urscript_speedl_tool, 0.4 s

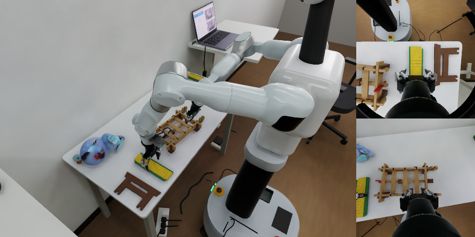R 58 870 939, -24 95 21, 67 1 74, 36. L -134 933 675, 0 100 0, -57 0 -82, 82. Camera 962, 0 67 74, 100 0 0

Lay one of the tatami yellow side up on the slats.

speedl(in_tool([0.015, 0.001, -0.034, -0.01, 0.01, -0.01]), a=5) # right
rq_move(144) # right
speedl(in_tool([0.000, 0.000, 0.010, 0.00, 0.00, 0.00]), a=5) # left
rq_move(2) # left
